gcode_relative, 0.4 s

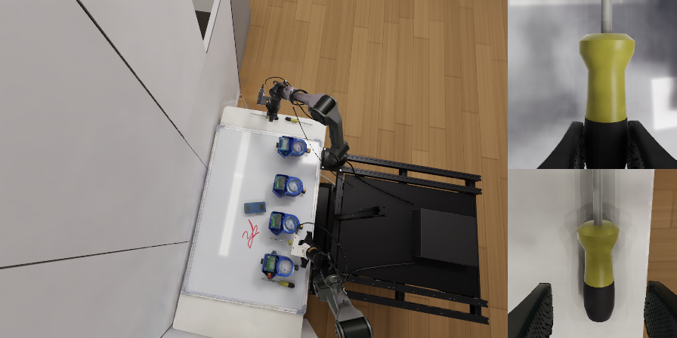R 348 -514 59, 4 1 -100, -4 -100 -2, 46. L 114 154 59, 27 -19 -95, -3 -98 19, 21. Camera 342 119 1288, 4 -24 -97, -99 -16 0

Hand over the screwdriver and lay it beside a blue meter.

T1 G91 G1 X-0.5 Y1.0 Z-16.0 A0.0 B0.0 C0.0 S46.4
T2 G91 G1 X-0.4 Y-0.6 Z-10.2 A-0.2 B0.6 C-0.4 S0.0
